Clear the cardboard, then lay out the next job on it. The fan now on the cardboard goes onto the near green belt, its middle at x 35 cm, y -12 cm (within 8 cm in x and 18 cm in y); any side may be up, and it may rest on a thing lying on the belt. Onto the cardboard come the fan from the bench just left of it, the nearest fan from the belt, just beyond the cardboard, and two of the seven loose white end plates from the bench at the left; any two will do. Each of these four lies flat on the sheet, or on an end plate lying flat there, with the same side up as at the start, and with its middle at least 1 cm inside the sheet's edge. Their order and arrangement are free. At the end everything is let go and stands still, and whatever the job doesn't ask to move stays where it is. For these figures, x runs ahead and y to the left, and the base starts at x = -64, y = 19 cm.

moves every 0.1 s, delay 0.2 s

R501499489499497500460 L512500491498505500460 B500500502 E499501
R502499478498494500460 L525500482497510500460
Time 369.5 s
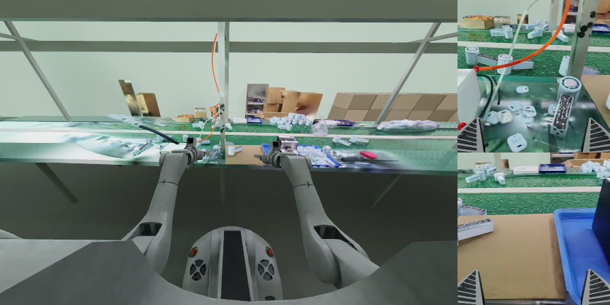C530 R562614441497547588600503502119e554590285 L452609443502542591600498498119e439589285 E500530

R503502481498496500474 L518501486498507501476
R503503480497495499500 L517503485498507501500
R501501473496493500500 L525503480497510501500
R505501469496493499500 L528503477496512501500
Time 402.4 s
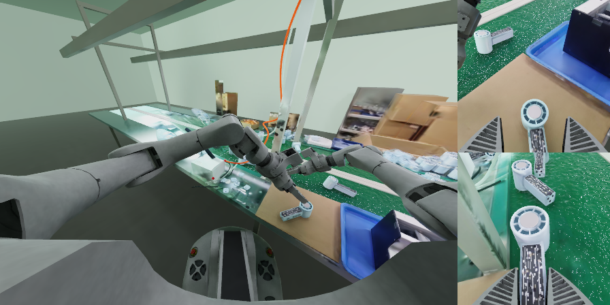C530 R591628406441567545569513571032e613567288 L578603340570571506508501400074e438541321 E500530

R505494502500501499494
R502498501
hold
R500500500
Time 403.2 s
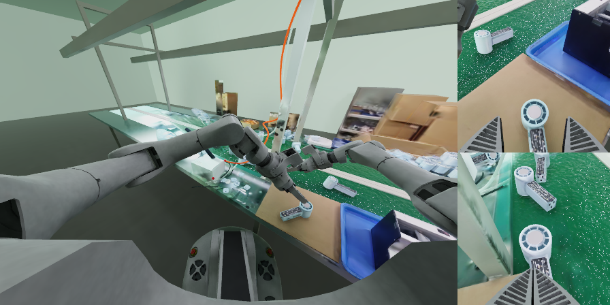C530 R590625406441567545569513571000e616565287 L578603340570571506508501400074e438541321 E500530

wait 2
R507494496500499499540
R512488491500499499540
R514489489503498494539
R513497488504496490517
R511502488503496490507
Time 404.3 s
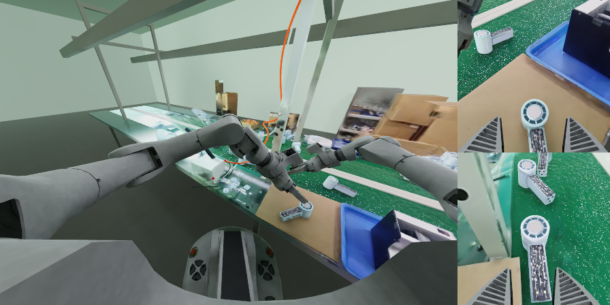C530 R597621401447571546567502574049e623562279 L578603340570571506508501400074e438541321 E500530

R506499496503497493500
R503500497502498496500
R504502497502498495500
R505502497503498494500
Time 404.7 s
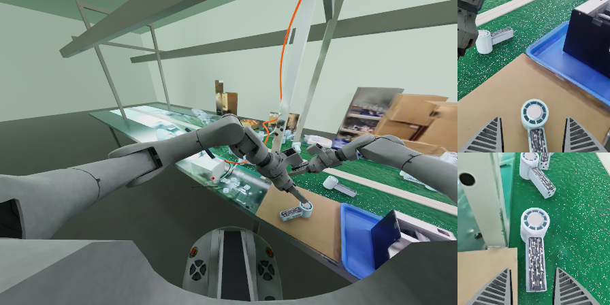C530 R599621399452574547564493576049e626560276 L578603340570571506508501400074e438541321 E500530

R505501497503498495500
R503502498501499497500
hold
hold
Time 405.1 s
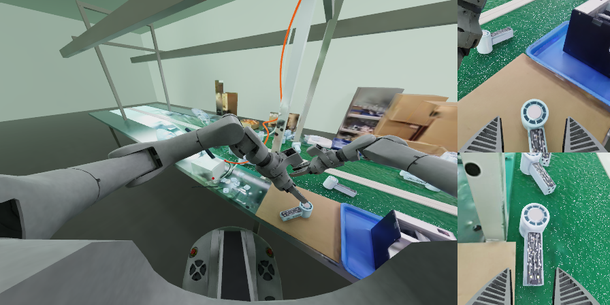C530 R600621398456576548562487577049e628559273 L578603340570571506508501400074e438541321 E500530

hold
hold
hold
hold
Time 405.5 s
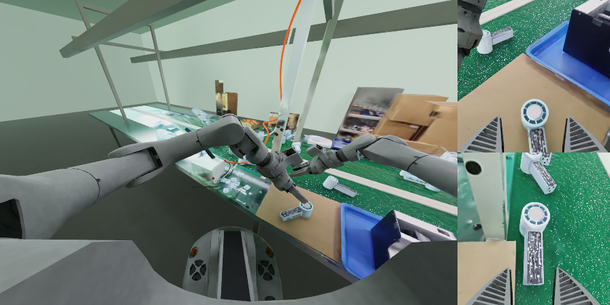C530 R600622398456576548562487577049e628559273 L578603340570571506508501400074e438541321 E500530

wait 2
R495506505498500498500
R491513510496501495500
R484514515495501494500
R481515518495501494500
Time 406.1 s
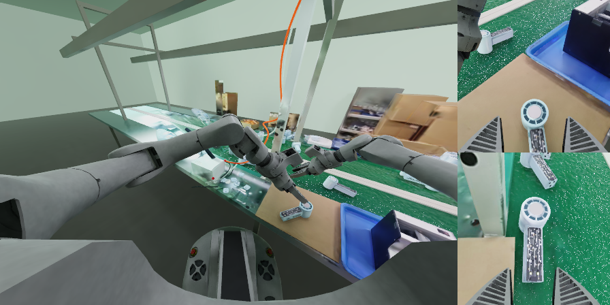C530 R600625399459579547562486577049e626559275 L578603340570571506508501400074e438541321 E500530

R483512517497500497500
R486509515
R490511510
R491511508
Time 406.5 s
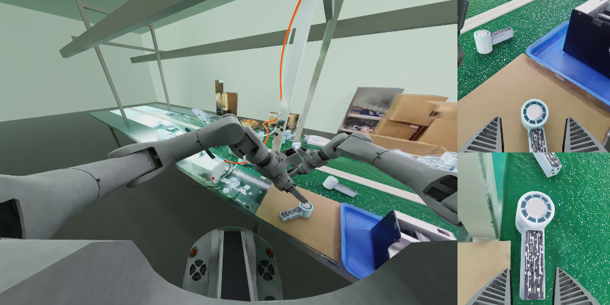C530 R595632405466584542562486577049e619562285 L578603340570571506508501400074e438541321 E500530

R493512508
R493512508
R495507504500500500460
R496503500500500500460
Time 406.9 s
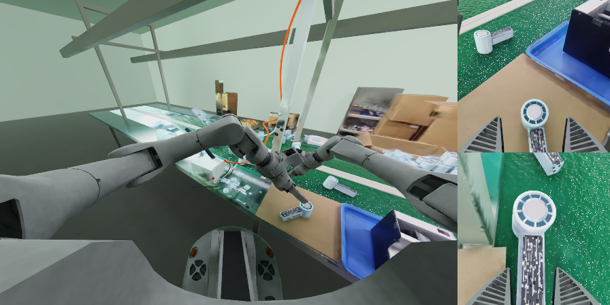C530 R592637408466584542562486577049e616564288 L578603340570571506508501400074e438541321 E500530

R499500500500500500467
R500501499500500500467
R500501499500500500467
R500494499
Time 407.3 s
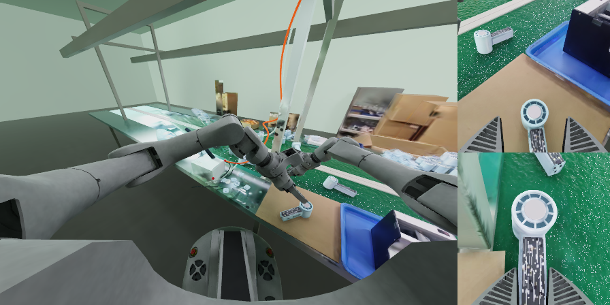C530 R591638409466584542562486577034e615565288 L578603340570571506508501400074e438541321 E500530

R501487499
R500480500
R499475501
R498476501
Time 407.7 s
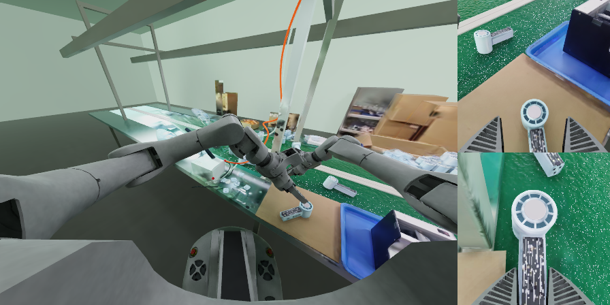C530 R592636408467584542562486577034e616564288 L578603340570571506508501400074e438541321 E500530

R498479501
R498488500
R498494500
R497497499
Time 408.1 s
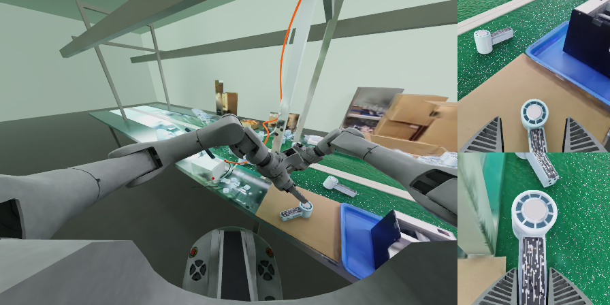C530 R592628409467584542562485577034e617562289 L578603340570571506508501400074e438541321 E500530

R497498500
R497498500
R497498500
R497499500
R499499500
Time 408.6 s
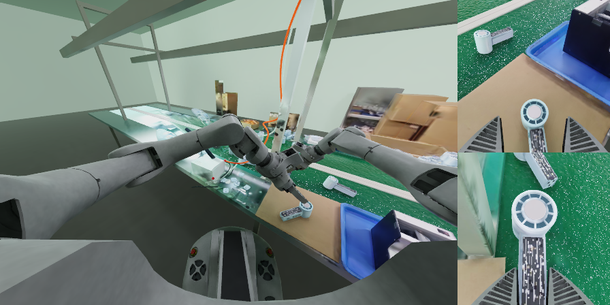C530 R592627409467584542562485577034e617561289 L578603340570571506508501400074e438541321 E500530

hold
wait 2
R509500495500501500490 L491504511500495499472
R519500489500503500490 L482508521500491498472
R528503483499504499490 L478513524499490498490
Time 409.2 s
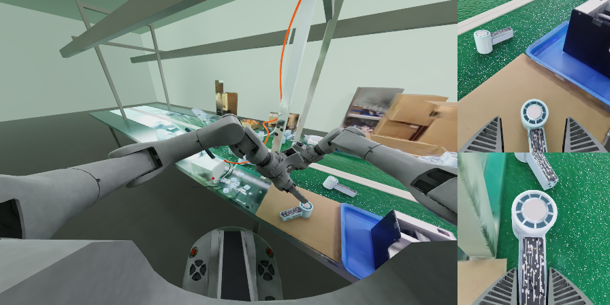C530 R592627408466584543562486577033e618561288 L577603341570571507509501400065e438542321 E500530

R532505481499505499490 L477514524499490498500e478507491
R532505482499505499490 L478513523499490498500e479506491
R526507477499501499490 L477513526500489498500
R519505473500497499490 L477513525500489497500
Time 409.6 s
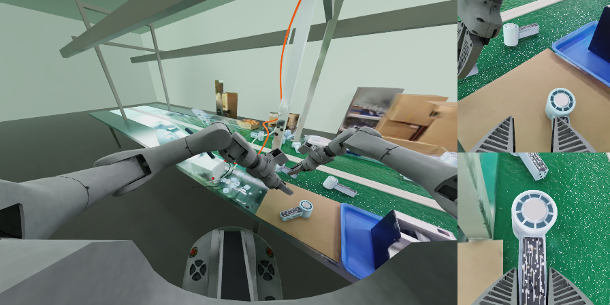C530 R601626403468584544566486574033e623559282 L569607351571569517523501403045e430546317 E500530

R517505472499495499490 L477514523500489497500
R507506473499492499490 L476514525500489498500
R497503475500489499490 L477514525500489498500
R492503475499488499490e504500488 L477514525501489498500
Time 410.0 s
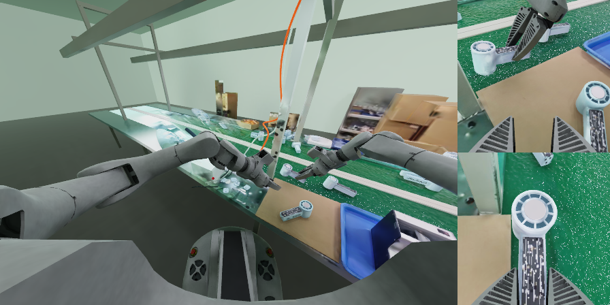C530 R608626394466584543562486577033e628557274 L560611362570566529538501407045e423550313 E500530

R491503476499487499490e502502491 L477514525501490498500
R491508475499487499490 L476514525501490498500
R493505476500488499490 L475514527501489498500
R495505479500489499490 L475515526500488498500
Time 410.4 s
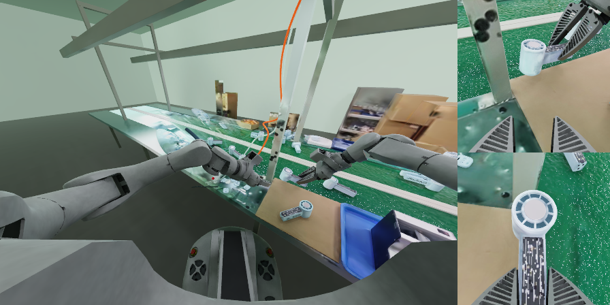C530 R603626384459584536548486587033e630556269 L551616373567563540551501414045e418555308 E500530

R493508480499490500490 L475515527500488498500
R494509482499491500490 L476516525501489498500
R498513488499495499490 L476515526501489499500
R502516494 L476515526501489499500
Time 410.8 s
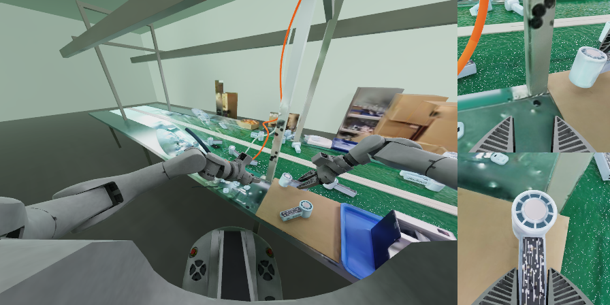C530 R600627377454584530534486593033e631555267 L542620384561560551564500423045e415558304 E500530

R502516497 L476514526501489498500
R502511499500499499518 L476515525501489498500
R502506499500499499518e497507500 L475515526501489499500
R501503499500500499517 L477514525501489498500e504515491
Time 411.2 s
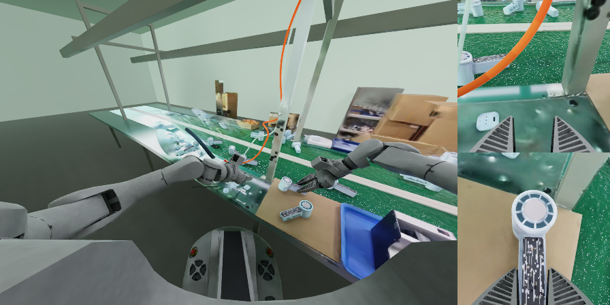C530 R599631375453584528531486594034e631556266 L533625395554558561575500434045e414562301 E500530

R500506496499500500505 L483516528501491498500e510516495
R502505498 L490523526500492499500
R502503499 L496514516500495499500
R505493497 L504510511
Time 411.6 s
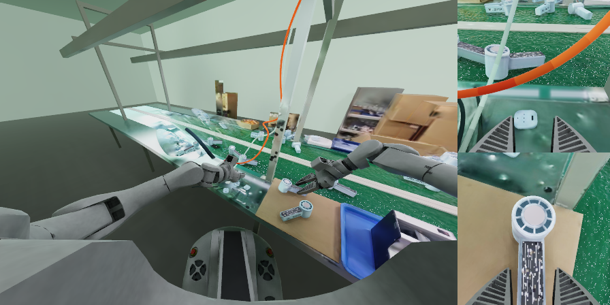C530 R599631375453584528531486594050e631557266 L524630406546555570583500445045e416567299 E500530

R510485494 L508513512
R514476491 L507507509
R515472489 L503500504
R510482493
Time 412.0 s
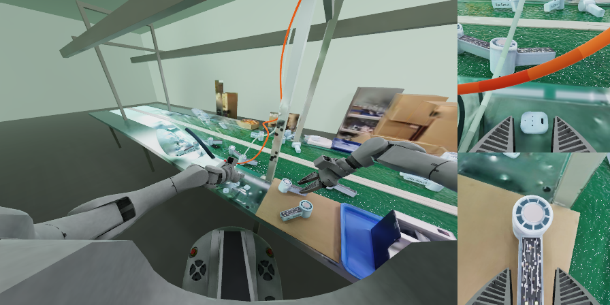C530 R602627373453584528531486594050e632555265 L525635411544555571585500447045e421569300 E500530

R508485494
R506481494
R507481495
R505485496e501498498
